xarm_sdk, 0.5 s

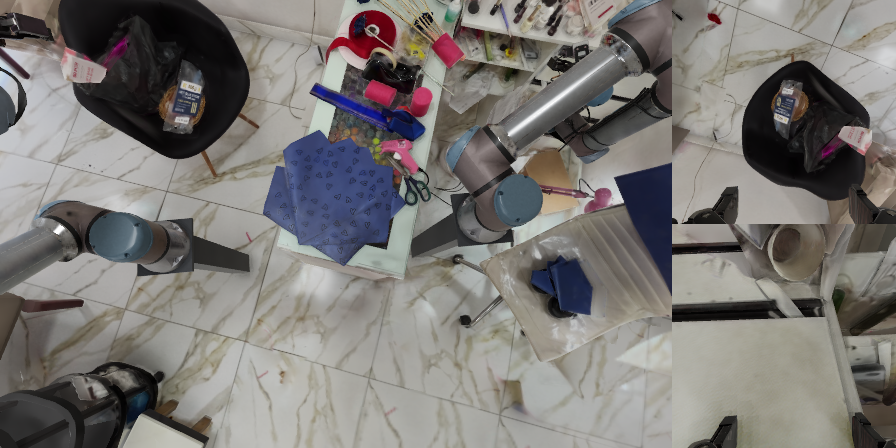R 540 -903 -71, 75 -28 -61, 36 93 1, 88. L 368 533 430, 48 0 -87, 0 100 0, 88. Camera -165 -27 1014, 18 -1 -98, -9 -100 -1
right.set_servo_cartesian([539.8, -903.4, -70.5, 179.1, 52.8, 158.3])
right.set_gripper_position(850)
left.set_servo_cartesian([368.4, 533.4, 430.5, 179.9, 29.0, 179.8])
left.set_gripper_position(850)

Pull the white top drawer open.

right.set_servo_cartesian([522.8, -904.2, -69.6, 179.7, 52.7, 158.1])
